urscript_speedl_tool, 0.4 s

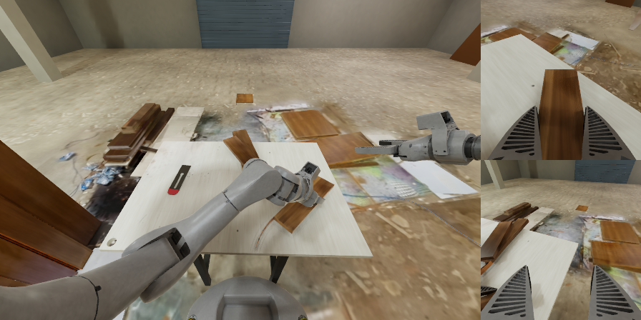R 475 397 515, -31 57 76, 93 1 37, 110. L 281 573 435, 55 71 45, 67 -6 -74, 84. Base. Camera 629, 0 67 75, 100 1 0

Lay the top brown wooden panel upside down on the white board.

speedl(in_tool([0.000, 0.005, -0.001, -0.01, 0.00, -0.02]), a=5) # right
rq_move(17) # right
speedl(in_tool([-0.035, 0.005, 0.059, 0.05, -0.01, 0.08]), a=5) # left
rq_move(162) # left
set_base([0.000, 0.000, 0.000])
